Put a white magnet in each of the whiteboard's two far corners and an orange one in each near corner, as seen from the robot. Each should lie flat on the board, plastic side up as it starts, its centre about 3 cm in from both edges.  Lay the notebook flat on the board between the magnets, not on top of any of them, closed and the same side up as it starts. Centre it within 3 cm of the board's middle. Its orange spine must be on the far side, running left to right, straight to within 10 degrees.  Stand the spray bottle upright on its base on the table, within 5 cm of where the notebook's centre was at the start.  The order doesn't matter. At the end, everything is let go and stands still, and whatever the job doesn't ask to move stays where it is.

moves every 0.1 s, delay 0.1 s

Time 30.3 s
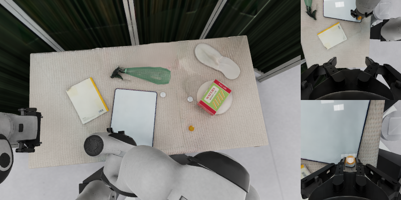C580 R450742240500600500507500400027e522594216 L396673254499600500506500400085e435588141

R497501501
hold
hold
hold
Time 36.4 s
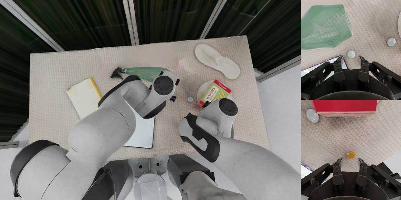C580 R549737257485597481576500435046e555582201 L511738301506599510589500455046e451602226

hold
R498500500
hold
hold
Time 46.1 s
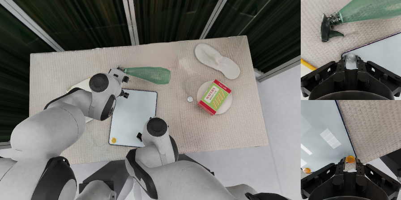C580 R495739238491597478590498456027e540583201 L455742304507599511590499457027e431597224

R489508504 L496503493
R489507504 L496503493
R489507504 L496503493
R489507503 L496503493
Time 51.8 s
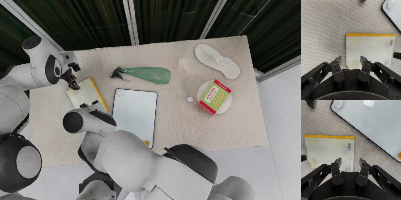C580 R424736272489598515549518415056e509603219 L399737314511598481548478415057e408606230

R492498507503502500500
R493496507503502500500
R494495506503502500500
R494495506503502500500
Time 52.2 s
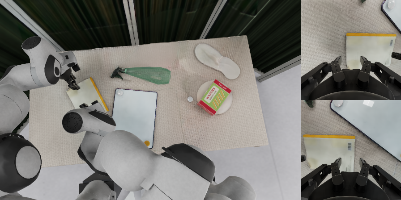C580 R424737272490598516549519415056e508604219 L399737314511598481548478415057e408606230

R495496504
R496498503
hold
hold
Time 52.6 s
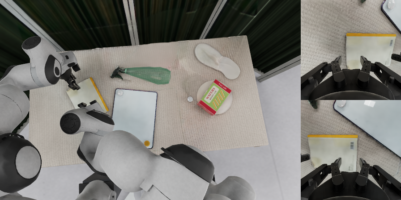C580 R422736273489598518547521414056e508605219 L399737314511598481548478415057e408606230

hold
R502500500
hold
hold
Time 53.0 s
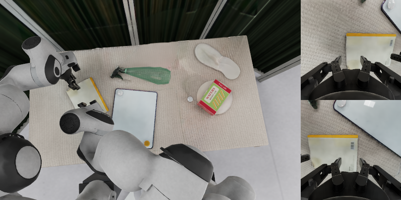C580 R422736274490598518547521414056e507605219 L399737314511598481548478415057e408606230

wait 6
L500501498
R502506499 L502507496
R503511499 L504513495
R504515498 L505517495
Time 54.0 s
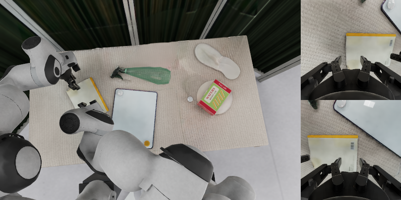C580 R422736274490598518547521414056e507605219 L399737314511598481548478415057e408606229

R503515499 L504515498
R502515500 L503516502
R500514501 L501516504
R498513502 L501517505
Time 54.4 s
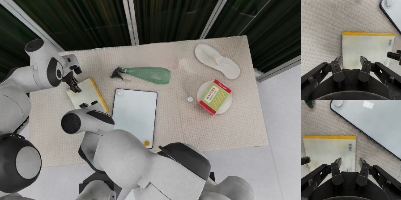C580 R424740273492598517548519414056e506606220 L400739311511597479548477415057e408606229

R497511502 L500517506
R496510504 L501516505
R494509505 L501516505
R493508507 L501515504
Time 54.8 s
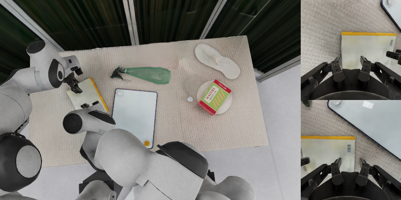C580 R424742273492598517548519414056e506607220 L401741310511597479548477415057e408606230

R493507507 L501514503
R493506506 L501512504
R494505505 L500511505
R495505504 L499510506
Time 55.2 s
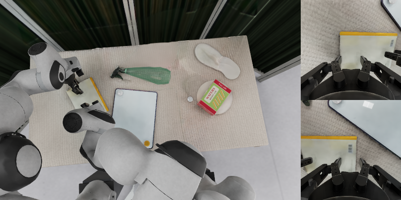C580 R423743274492598517548519414056e505608221 L401742310511597479548476415057e408606230

R496504504 L499509507
R496504503 L499508505
R496504503 L499506504
R497504502 L500505503
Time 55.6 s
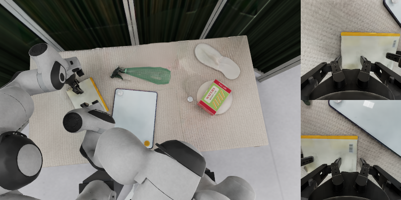C580 R423743275491598518547520414056e505609221 L401743311511598481548478415057e408607231

R498504502 L500504502
R498504502 L500502501
R498504501 L500502501
R499504501
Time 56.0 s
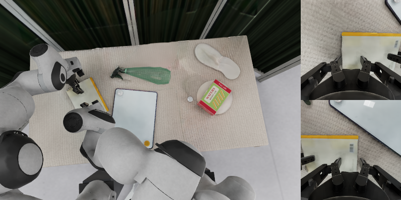C580 R422743275490598518547520414056e505609221 L401744311510598482548479415056e408607231

R499504501
R499504501
R499504501
R499504501
R499504501
R499504501
R499504501
R498505503 L501500499
R497506504 L502501497
R496506507 L503502495
R495505509 L505502492
R493504511 L506502490
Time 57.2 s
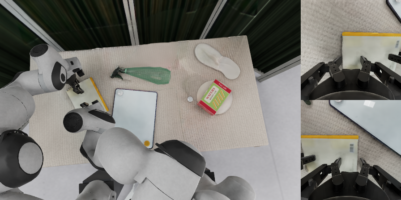C580 R422743275490598518547520414056e505609221 L401745311511598482548479415056e408608231

R493503512 L507503488
R500500500 L500500500
R500500500
R502500498
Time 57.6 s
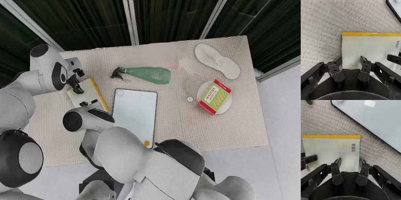C580 R422743276490598518547521414056e504609222 L401745311511598482548479415056e408608231

R502500498
R501503501 L501499497
R500506503 L503499494
R499504505 L504499492
R497503508 L506499490
R497502509 L506499489
R496501510 L507499487
R497499509 L507497487
R497497508 L507495487
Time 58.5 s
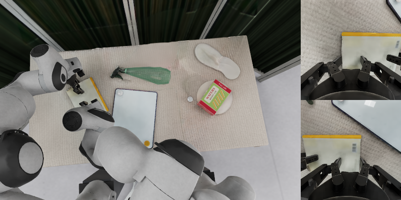C580 R421743276490598519547521414056e504609222 L401745311510598482548479415056e408608231

R498495507 L506492488
R499493506 L506489489
R499489506 L506485490
R499485505 L505482490
R500480505 L505478489
R501477504 L505476488
R503473503 L505474486
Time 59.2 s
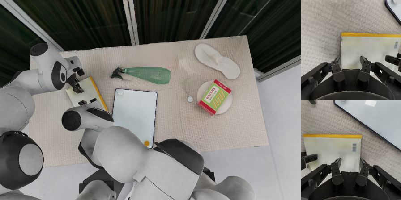C580 R420742277489598519547522414056e504609222 L401743312510598483548480414056e408607231

R504470501 L506472485
R505472500 L506476484
R505476500 L507480484
R505481499 L508485483
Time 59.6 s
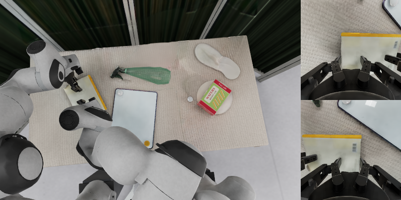C580 R419738278489597520547523414056e505608221 L401739313509598483548481414056e409605229

R506485499497499499500 L509488483498500498500
R506486498497499499500 L509490483498500497500
R506486499 L509489483498500497500
R505486499 L508490485
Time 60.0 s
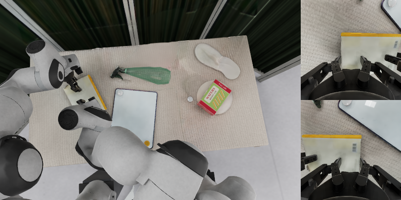C580 R420737278490598519547521414056e506607221 L401738312509598483548481414056e410604228

R503488501 L507492486
R501492502 L506496488
R501495503 L505500489498501498500
R500497503 L505502489498501498500
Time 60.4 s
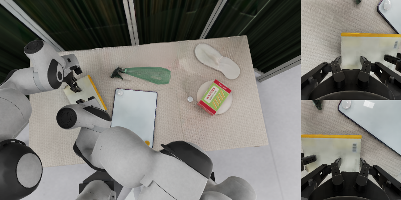C580 R421735277491598517548519414056e508606221 L402735311509598483549481415056e411602227

R500498504 L504503490498501498500
R500498504 L504503490498501498500
R499497505 L504502491498501498500
R499497505 L504502491
R499497505 L504502491
R499497505 L504502491
R499497505 L504502491
R499497505 L504502491
R499497505 L504502491
R499497505 L504502491
R499497505 L504502491
R499497505 L504502491
R502489508501499501500 L508496489498500498500
R505482511501497501500 L512491487498498498500
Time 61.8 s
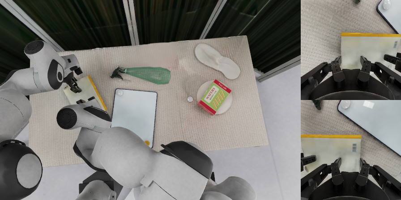C580 R421735277491598517548519414056e508605221 L402735311509598483549481415056e411602226

R513474514501494502500 L519485483498494498500
R520468516501491502500 L526481480498491498500
R529473516501488502500 L532486477497488498500
R534479515502487503500 L536493475496487499500
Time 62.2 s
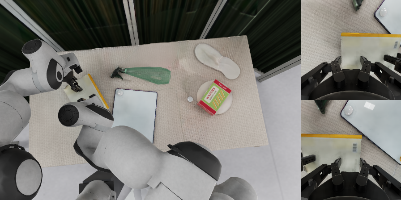C580 R425730278491598515553517417056e512602221 L404730311511598486553482417057e412599224

R535486513502486503500 L539500473496486499500
R534490511502485504500 L540505472496485499500
R531491509503485506500 L541507473497485498500
R529491508503485507500 L541506473497485498500
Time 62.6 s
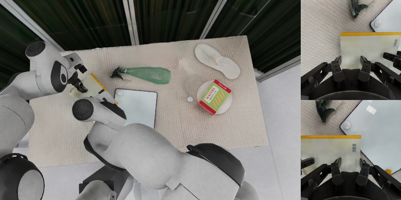C580 R441728280492599512567514427056e521597220 L413728307513598487566481427057e416596220

R528490507503485507500 L542505472497485499500
R527489505503485506500 L543504472498484499500
R526488504504485506500 L545504472498484499500
R525488502504486506500 L545503472499485499500
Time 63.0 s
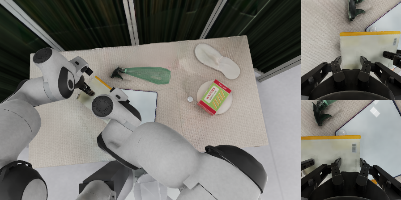C580 R452729280490599509576514437056e527593220 L420728303516598487575480437057e419593217

R524488501504486507500 L546503471499485499500
R524489500504486507500 L546502471499485499500
R523489499504486507500 L547502470499485499500
R523489497504486506500 L547502470500485500500
